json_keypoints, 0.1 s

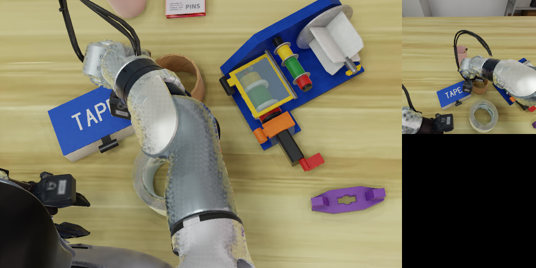R 359 18 57, 33 -8 -94, -22 -98 0, 4. L 126 90 81, -6 -58 -81, 96 18 -20, 39. Camera 1 -204 877, 30 15 -94, 6 -99 -14
{"right": {"points": [318.8, 27.0, 170.1, 361.7, 29.4, 57.4, 356.3, 5.9, 57.5]}, "left": {"points": [133.8, 159.1, 178.3, 154.8, 95.0, 74.7, 97.6, 84.3, 86.7]}}

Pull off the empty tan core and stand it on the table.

{"right": {"points": [317.1, 26.3, 167.3, 361.1, 34.6, 54.4, 352.6, -1.5, 54.5]}, "left": {"points": [129.0, 169.6, 179.7, 150.9, 105.8, 76.0, 93.2, 94.5, 88.2]}}
